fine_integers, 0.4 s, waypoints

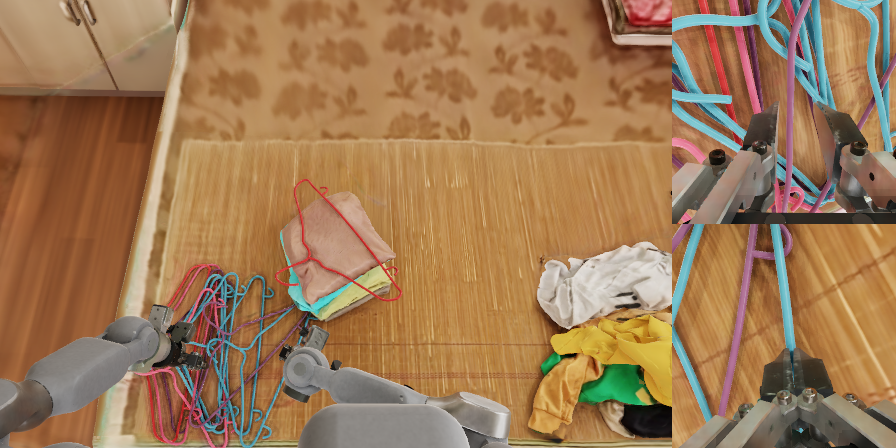R 391 142 20, 35 16 -92, -33 -90 -28, 5. L 342 362 77, 7 -28 -96, -21 -94 26, 24. Camera 16 48 1469, 46 0 -89, 2 -100 1
39067,14219,2014,-28205,5606,-4753,462,34200,36215,7689,28430,-2889,1491,2393

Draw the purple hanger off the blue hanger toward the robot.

39046,14191,1973,-28210,5642,-4753,0,34043,36486,7535,28419,-2747,1590,2428
